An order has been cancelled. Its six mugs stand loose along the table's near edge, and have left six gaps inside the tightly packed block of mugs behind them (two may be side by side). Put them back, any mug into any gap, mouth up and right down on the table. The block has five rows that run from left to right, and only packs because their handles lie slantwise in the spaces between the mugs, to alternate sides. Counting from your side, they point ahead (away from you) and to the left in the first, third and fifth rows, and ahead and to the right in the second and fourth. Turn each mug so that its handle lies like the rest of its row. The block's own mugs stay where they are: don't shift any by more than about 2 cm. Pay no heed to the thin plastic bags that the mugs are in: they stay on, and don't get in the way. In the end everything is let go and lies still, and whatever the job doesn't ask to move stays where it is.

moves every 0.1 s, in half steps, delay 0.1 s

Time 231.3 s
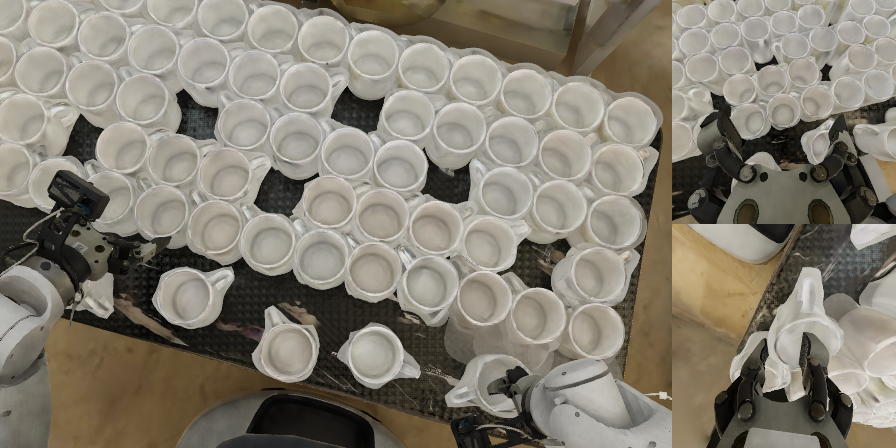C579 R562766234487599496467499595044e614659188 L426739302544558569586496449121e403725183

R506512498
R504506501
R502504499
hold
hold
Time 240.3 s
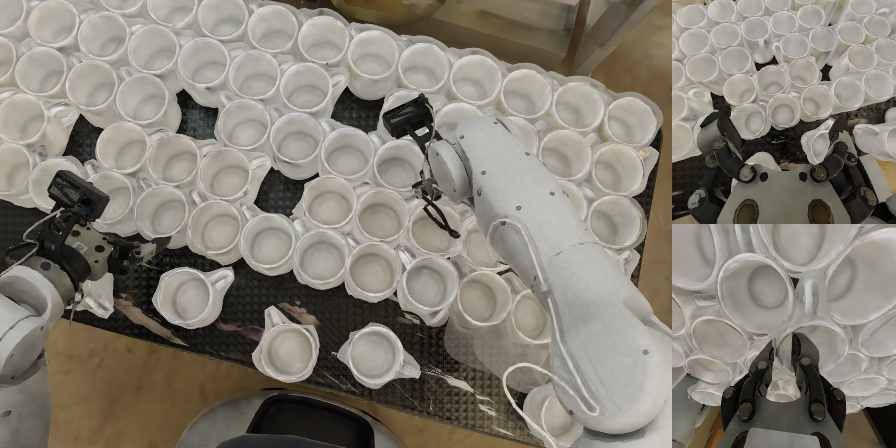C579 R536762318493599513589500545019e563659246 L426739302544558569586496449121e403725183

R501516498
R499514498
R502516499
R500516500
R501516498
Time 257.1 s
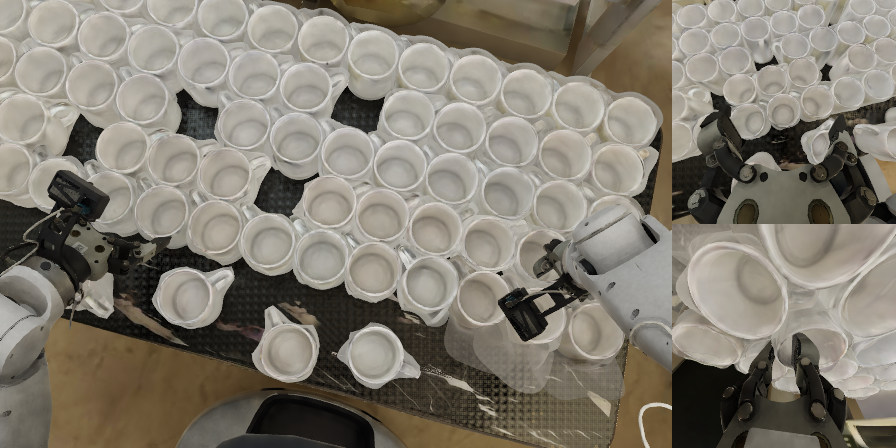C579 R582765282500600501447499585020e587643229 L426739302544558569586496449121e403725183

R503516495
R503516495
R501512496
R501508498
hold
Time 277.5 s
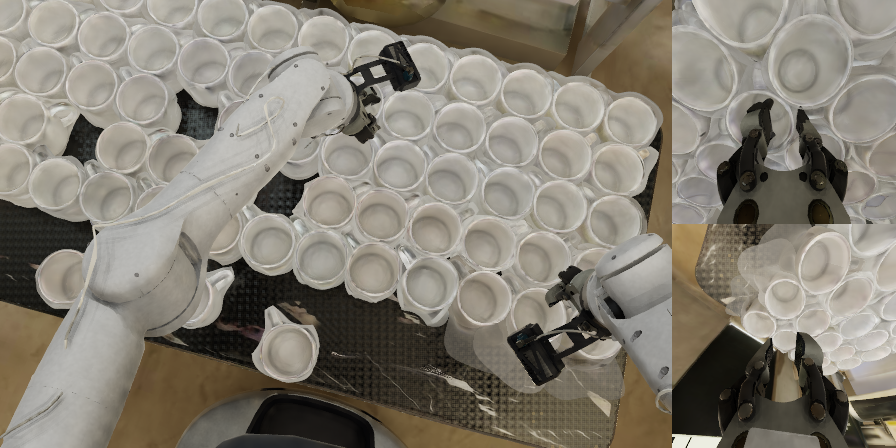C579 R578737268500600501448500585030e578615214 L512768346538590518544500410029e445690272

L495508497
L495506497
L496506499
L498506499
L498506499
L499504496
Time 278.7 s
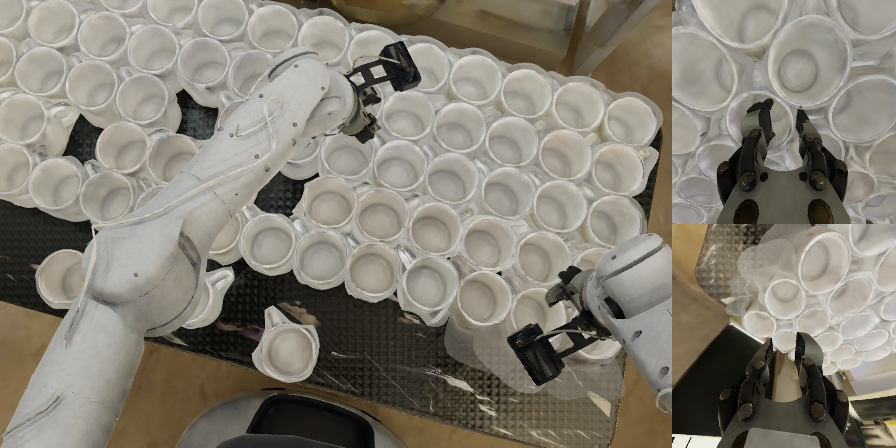C579 R578737268500600501448500585030e578615214 L512768346538591518544500410029e443689272

L496434493
L494416487499500502500
L485420452496500507515
L479434421495500512515
L477470413493504512510
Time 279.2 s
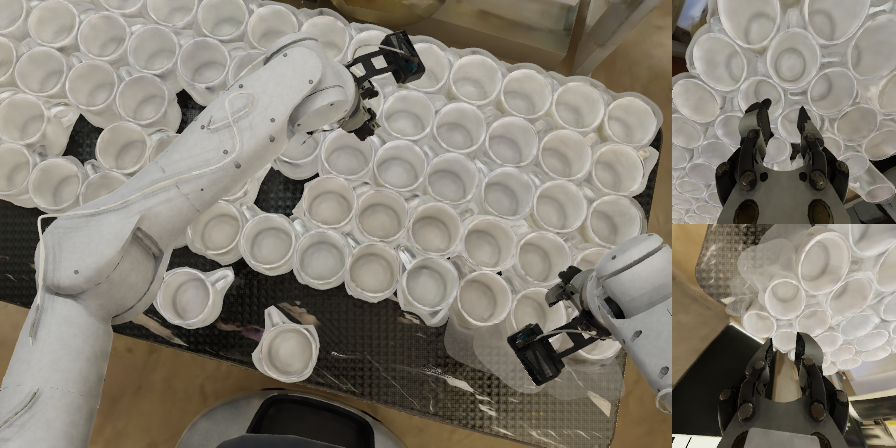C579 R578737268500600501448500585030e578615214 L510751340534593517545500411038e432688275

L479494421494504510500
L476506426494500510500
L485506450496500507500
L487506450494502508500
L479506437494500510500
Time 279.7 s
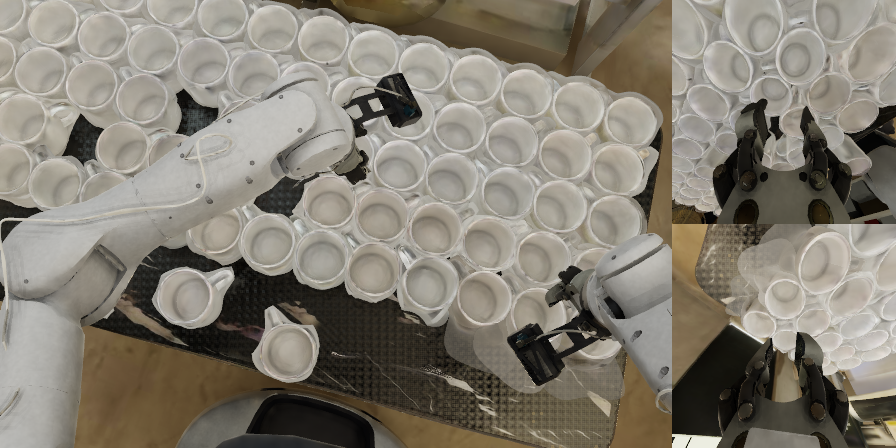C579 R578737268500600501448500585030e578615214 L505748323526596513544500410043e421691274

L478508425493502512500e468484502
L485508450496502507500e475472509
L480504458498500509500
L476504442497500511500
L478504425493502512500
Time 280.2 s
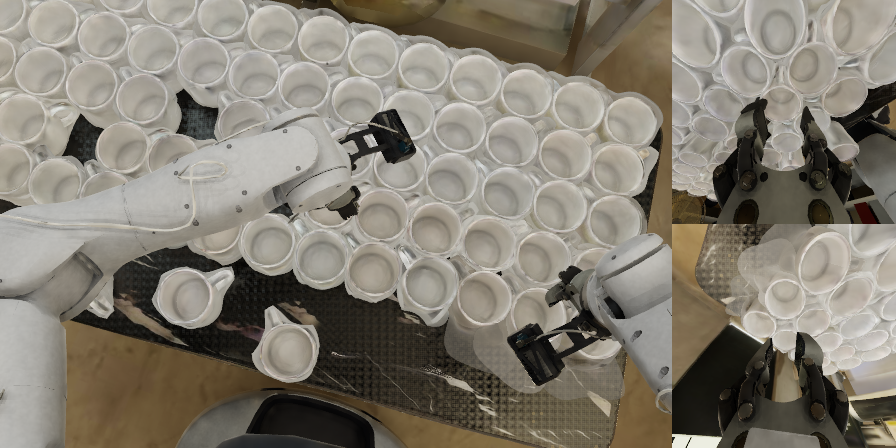C579 R578737268500600501448500585030e578615214 L501748309519598509545500411043e416688275

L485506450496502507500e485476506
L485506450496500507500e486468510
L475502445497500511500
L477502428495502512500
L485504452496500507500
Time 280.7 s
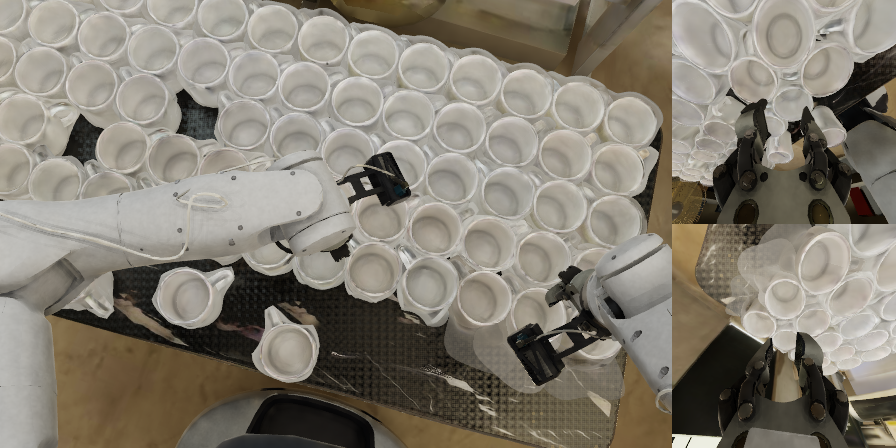C579 R578737268500600501448500585030e578615214 L497748294511599505545500411043e412683276

L485504452496502507500e496474507
L478504440494500510500e496466509
L475502430495502514500
L484504455496500509500
L485508452496502507500
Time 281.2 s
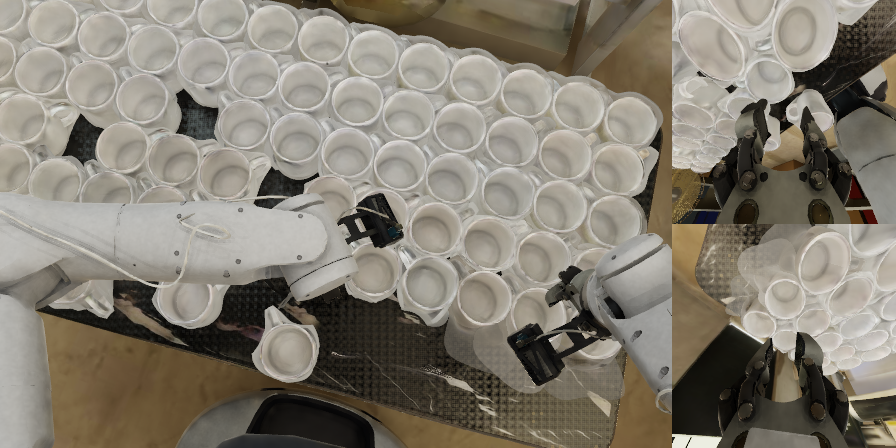C579 R578737268500600501448500585030e578615214 L492749280503600501545500411043e412679277

L480512439494500510500e506476507
L478516425493502512500e511472510
L484510457498502509500
L486512454498502507500
L483518443496500509500
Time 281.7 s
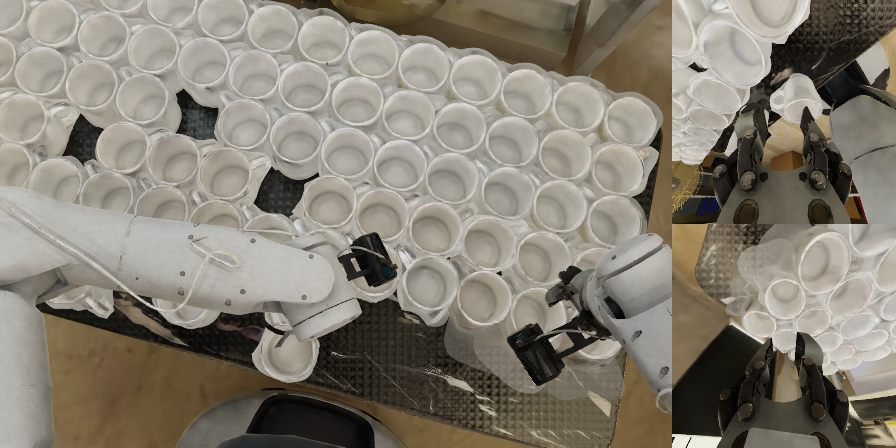C579 R578737268500600501448500585030e578615214 L489751267496600498545500411043e414676278

L479522429492502510500e522486506
L487516450494502508500e520474507
L487512466498502507500
L488514464498500507500
L487514460498500507500
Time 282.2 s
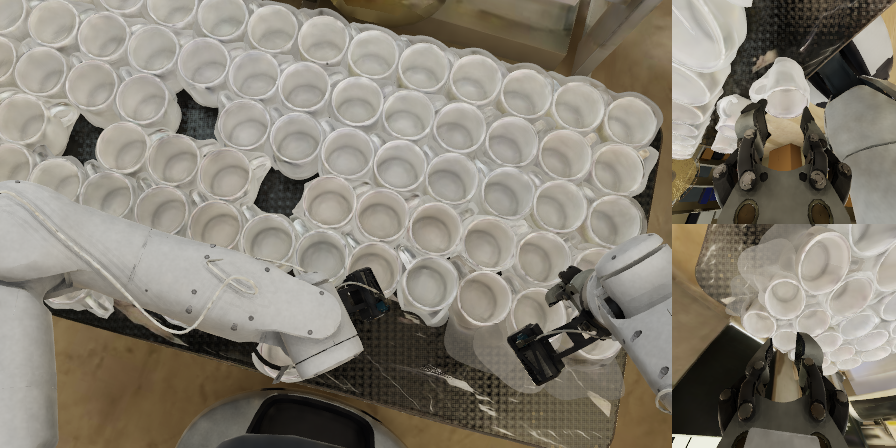C579 R578737268500600501448500585030e578615214 L485754255490599495545500411043e417673279

L489512466497502505500e520480505
L491510473497502505500e520472507
L492506484
L496506485
L496506486499500502500
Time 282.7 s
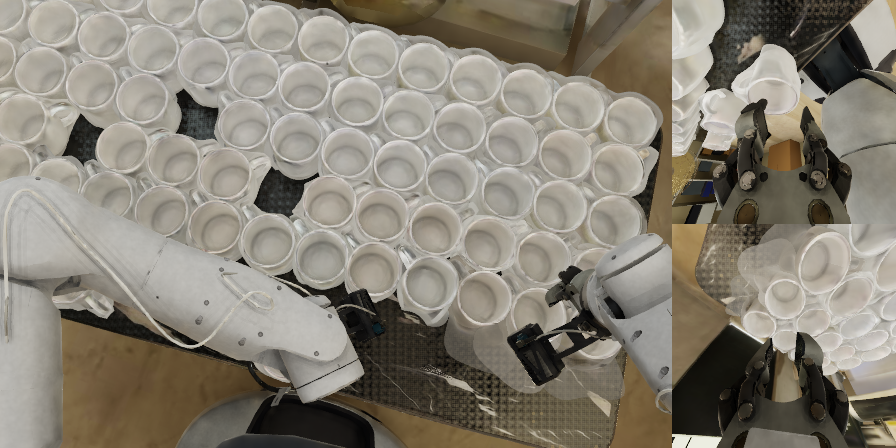C579 R578737268500600501448500585030e578615214 L483756249486599493545500411043e421670280

L496508486e518478504
L494510487e518472504
L494508493499500502500
L496508493
L498506494
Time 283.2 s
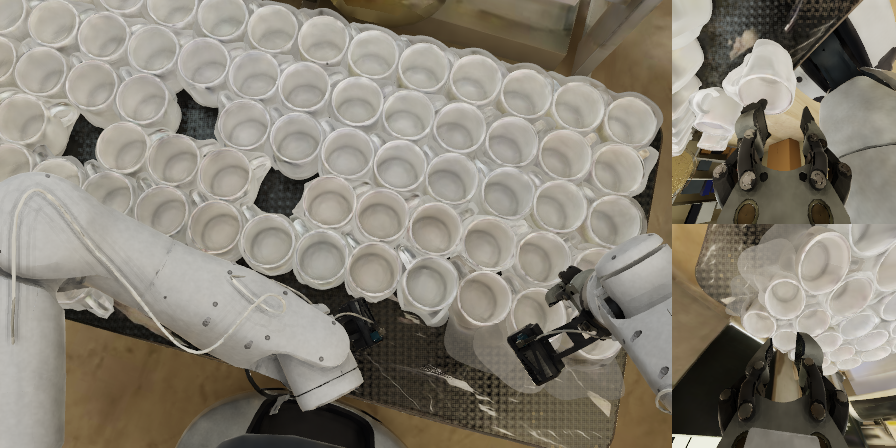C579 R578737268500600501448500585030e578615214 L482758246485599492545499411043e424667280

L499504496e508494500
Le508492500
hold
hold
hold
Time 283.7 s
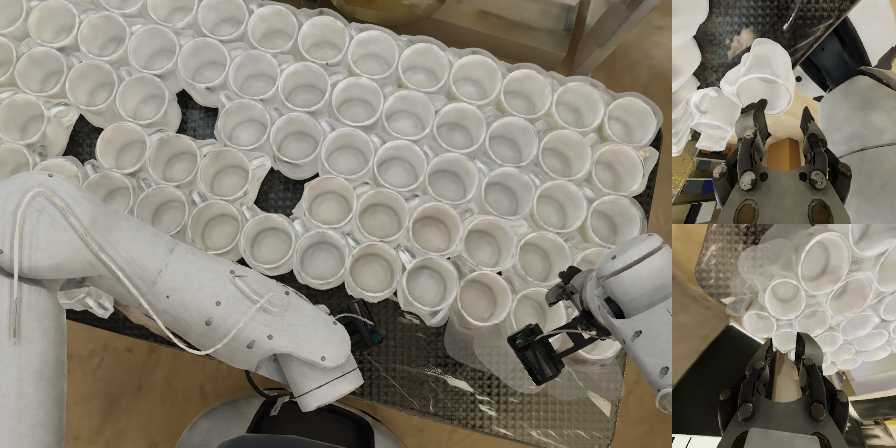C579 R578737268500600501448500585030e578615214 L482758245485599492545499411043e424667280

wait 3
L498514501
L498526501
L498532501
L498530501
L498526501e512506499
L500520500e512502499
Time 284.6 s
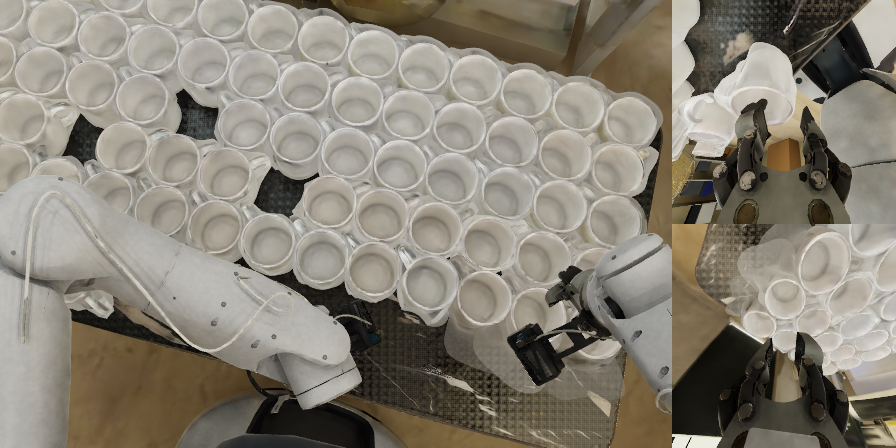C579 R578737268500600501448500585030e578615214 L482764245485599491545499411043e425670280

L499514502
L501510502
L500510500
L500512500
L500512500
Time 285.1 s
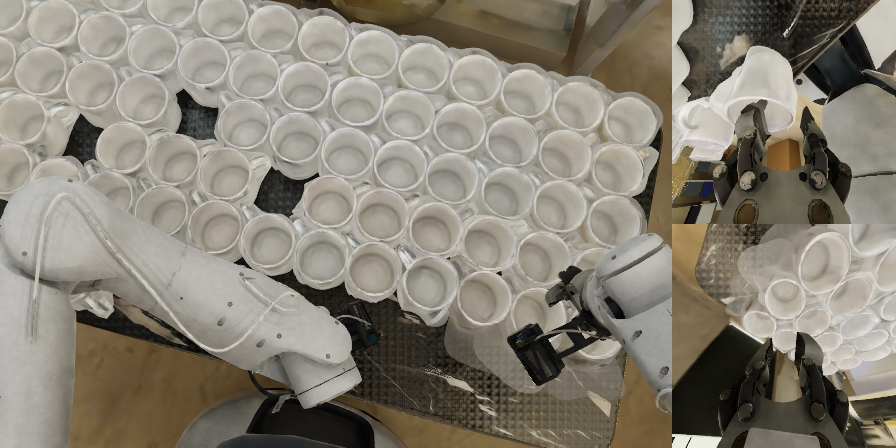C579 R578737268500600501448500585030e578615214 L482768245485598491545499411043e426671280

L500512500
L500508500
L500504500
hold
hold
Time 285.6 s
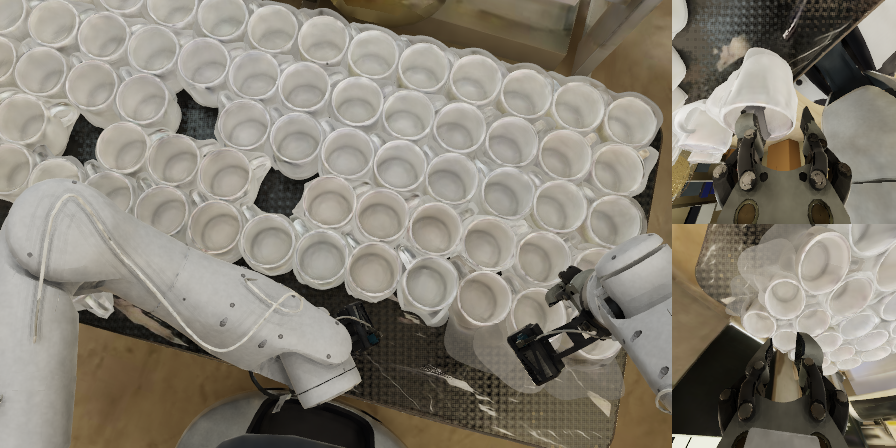C579 R578737268500600501448500585030e578615214 L482769245485598491545499411043e427672280

hold
L501500502502500501494
L501500502501500502494
L498500501500500500488
L498500501500500500488
L498500501500500500488
L498500501500500500488
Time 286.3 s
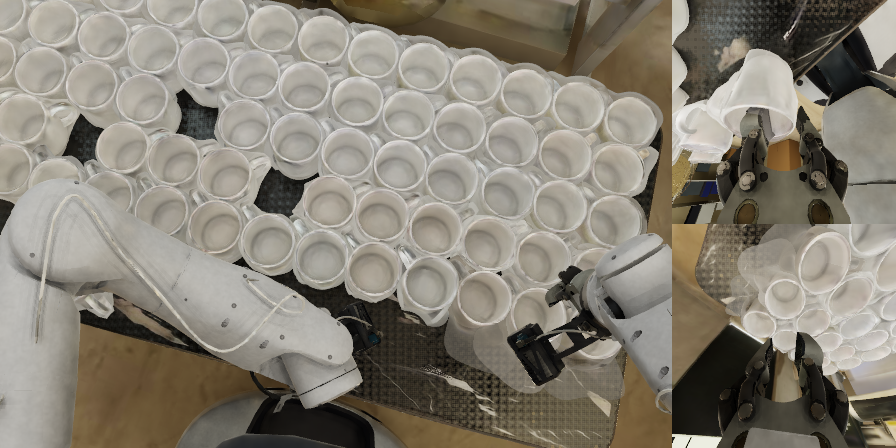C579 R578737268500600501448500585030e578615214 L482770245485598492545499411029e427672280

L498500501500500500488
L498500501500500500488
L498500501500500500489
L498500501500500500494
L498480501500500500494
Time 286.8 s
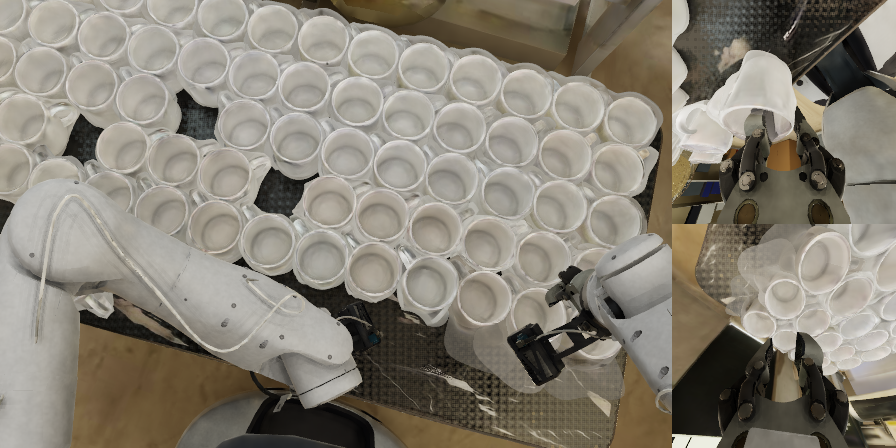C579 R578737268500600501448500585030e578615214 L482770245485598492545499411020e427671280

L500462500500500500494
L502426501500502500504
L502402506
L498392530504516499500
L492394550508528500500
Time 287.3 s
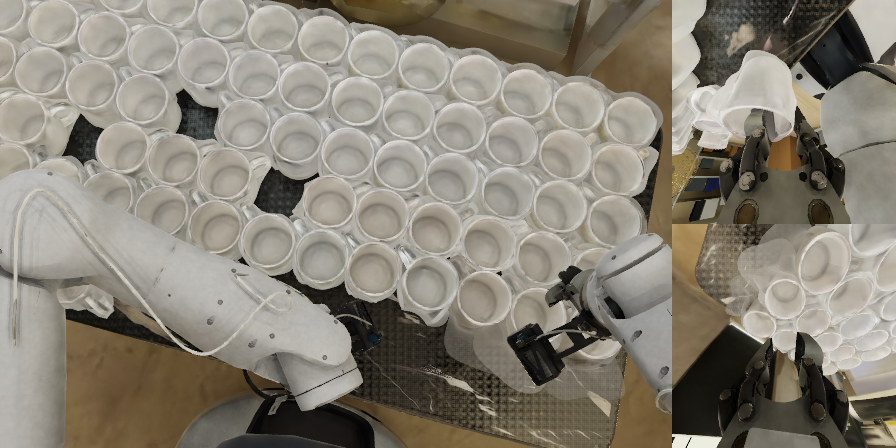C579 R578737268500600501448500585030e578615214 L481755246483598491542499409020e425662280

L490414565510536499500
L489434569510538499500e485408483
L486464572511538501500e489422482
L483484575511538501500
L482496573510538499500
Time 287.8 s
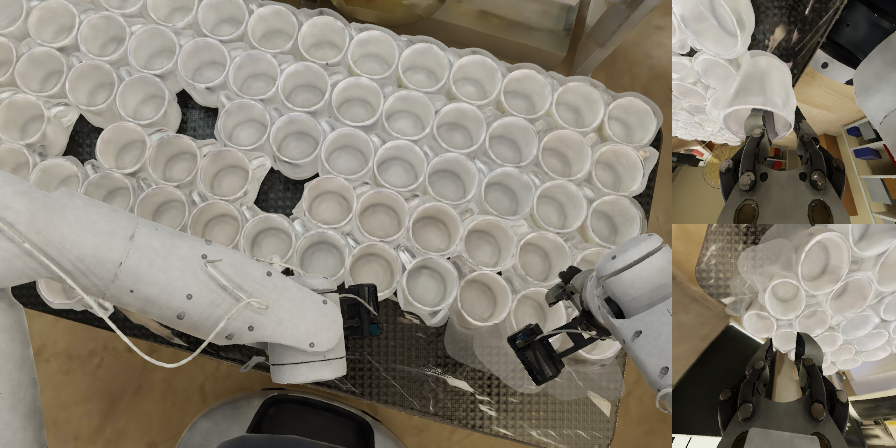C579 R578737268500600501448500585030e578615214 L478739261482598503509505401020e420643278

L484496571510538499500
L483496569508538500500e480466487
L483496569508536498500e477468485
L483496575510536497500
L482496573510538497500
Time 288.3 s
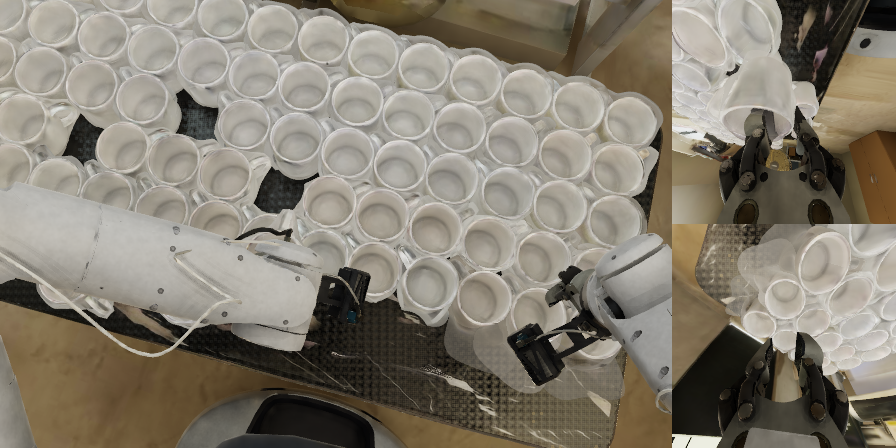C579 R578737268500600501448500585030e578615214 L474739277487598516472512405020e414637275

L484496571507538496500
L484496571507536496500
L484496571509536496500
L484496571507536494500
L483500567505534495500e446526490
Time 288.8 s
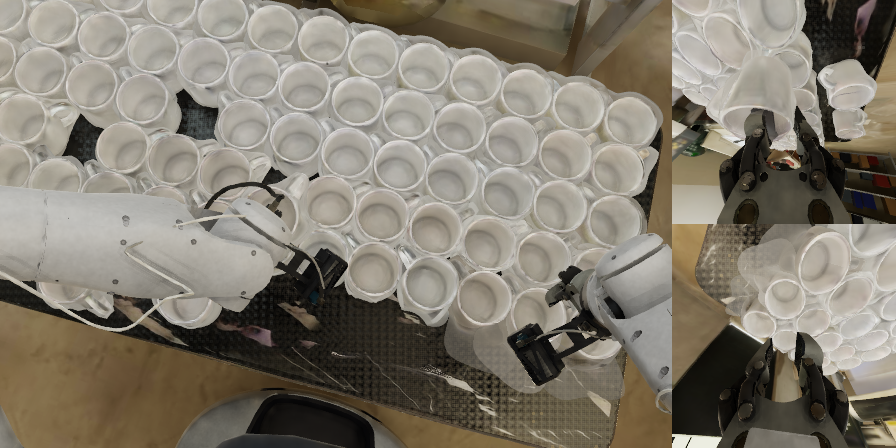C579 R578737268500600501448500585030e578615214 L470739294498597524440518422020e404637272

L485502560507528494500e452528492
L491504544505522495500
L493504535503518497500
L494504531503514497500
L495504526501510498500
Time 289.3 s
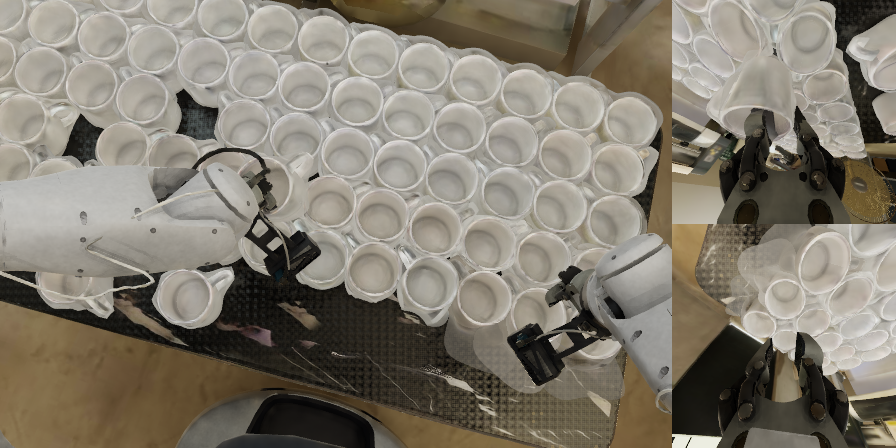C579 R578737268500600501448500585030e578615214 L467741305507596527424523439020e395641270

L495502522501508498500
L497500521501508498500
L498500517501508498500e505484497
L498500517501506498500e510478497
L498500517504504499500
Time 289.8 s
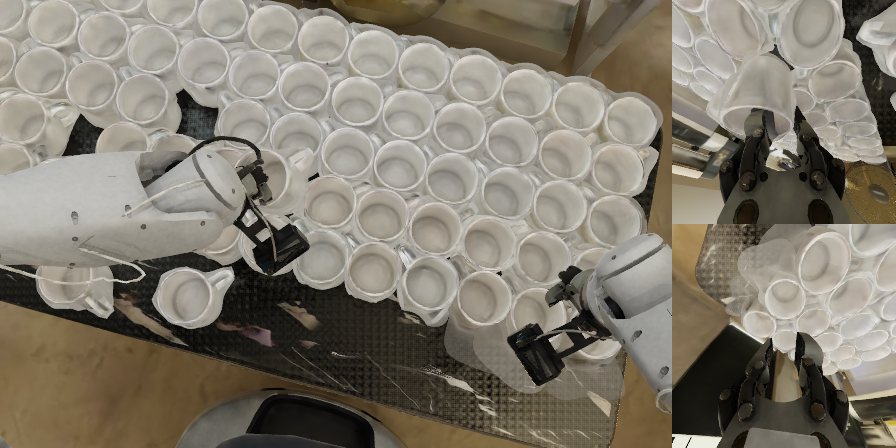C579 R578737268500600501448500585030e578615214 L465742309511596526420524445020e394642270

L498502517504504499500
L501502510
L500500508
L502496506e508488500
L503496505e508488500
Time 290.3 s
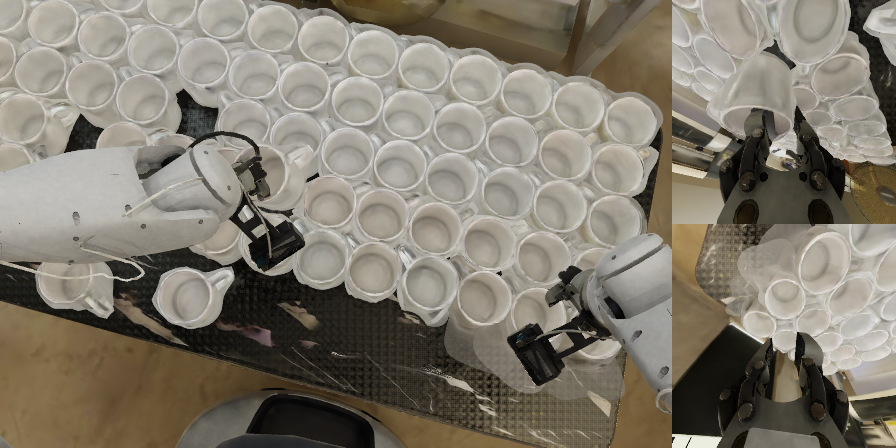C579 R578737268500600501448500585030e578615214 L465743311512596527418525448020e394641270

L503494505
L503494505
L503494505
L503494505
L503496505
L503496503
L503498503
L503498503
L503498503
L502498501
L502498501
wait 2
L504508499
L504518499504500499500
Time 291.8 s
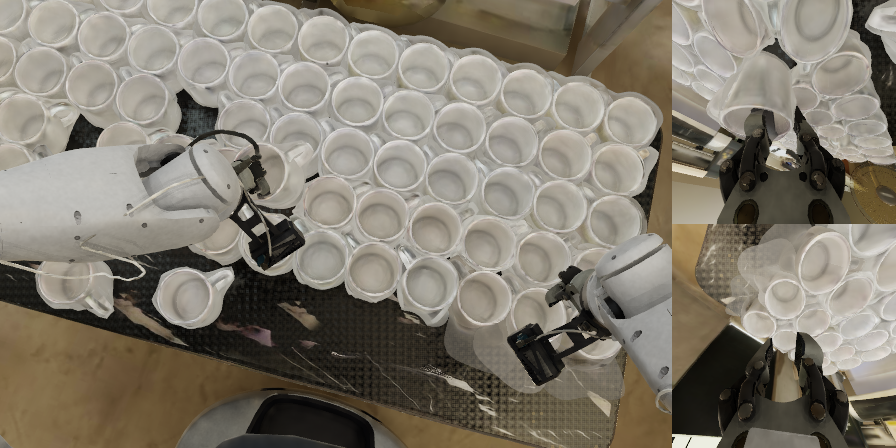C579 R578737268500600501448500585030e578615214 L465743311512595527419525448020e395640270

L499524498
L497524495
L494520491
L488516493
L485514491
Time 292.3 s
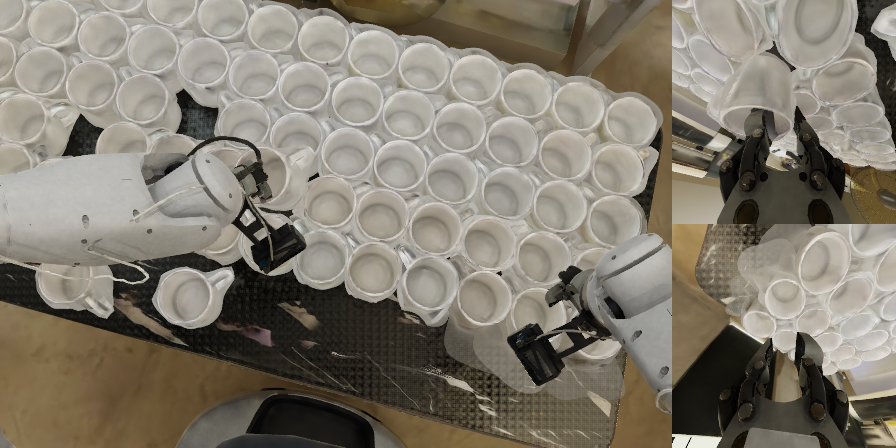C579 R578737268500600501448500585030e578615214 L465747311513595529419527448020e396642271

L485516490
L495518495495500505500e519496507
L502520499492500510500e540492516
L515522510489502520500
L523528515486502526500
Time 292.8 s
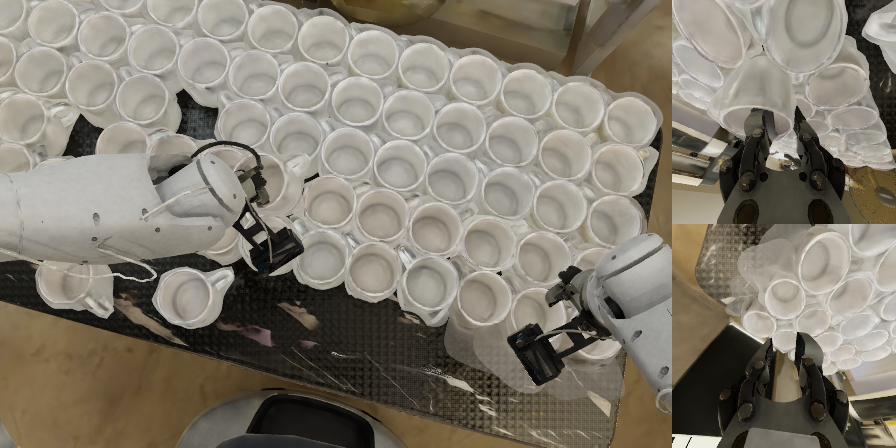C579 R578737268500600501448500585030e578615214 L464751310508597525417520447020e400642273

L523542515486500526500
L517550510489500521500
L507536504493500512500e569506511
L504532499e547498504
L495528503
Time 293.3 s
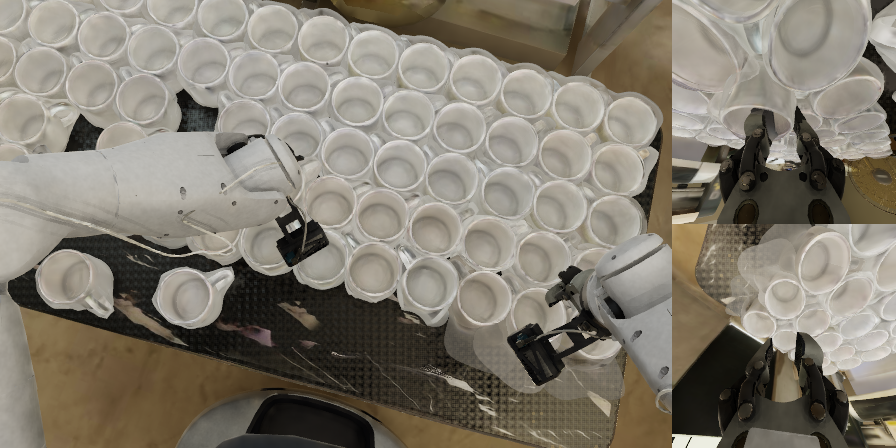C579 R578737268500600501448500585030e578615214 L468760312492598516416502447020e419645278

L494530502
L496526499
L498522499e523502502
L498516499e525496500
L496510501
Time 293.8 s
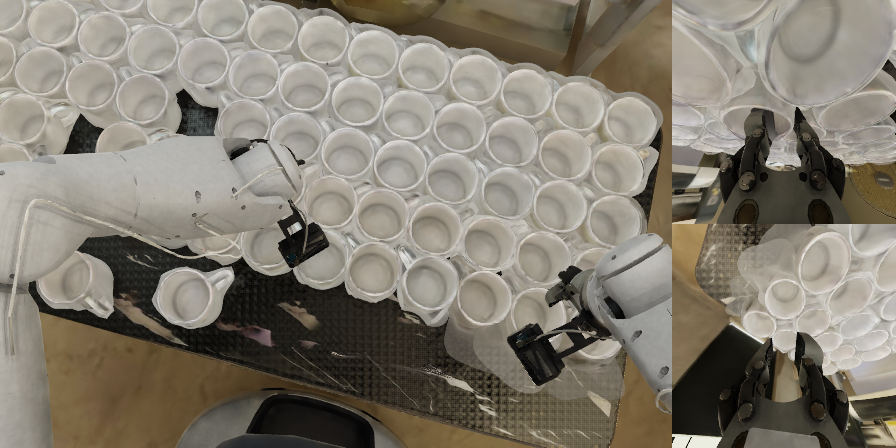C579 R578737268500600501448500585030e578615214 L468766312492598516416502446020e424647279

L497510503
L498514501
L498516499
L496512501e516500500
L496506499e516496498
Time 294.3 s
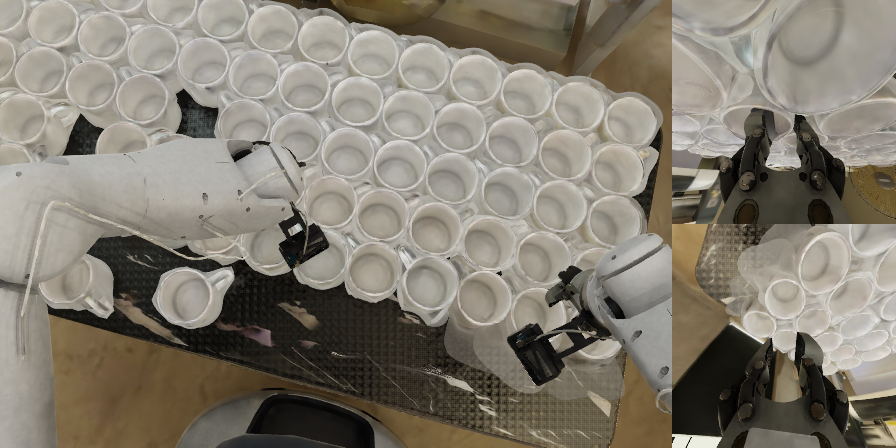C579 R578737268500600501448500585030e578615214 L468769312492598516416502446020e426647279

L496500501
hold
hold
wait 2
L498502501501500502514
L498504501501500502511
